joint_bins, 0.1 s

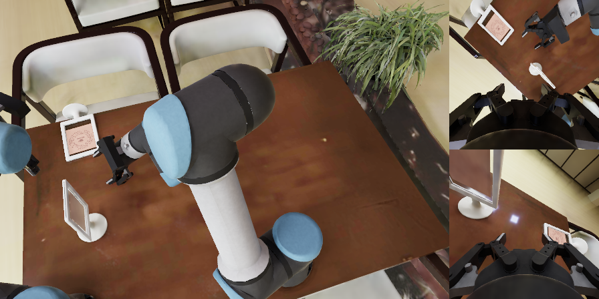R joints -161 -64 129 -184 -52 -83, 405 157 71, 15 71 -69, 89 22 41, 85. L joints -205 -117 116 -88 -91 18, 321 285 303, -2 0 -100, -68 -74 2, 85. Camera -188 -54 976, 51 -16 -84, -29 -96 0

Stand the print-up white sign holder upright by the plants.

127 122 118 145 118 109 255 128 128 128 128 128 128 255
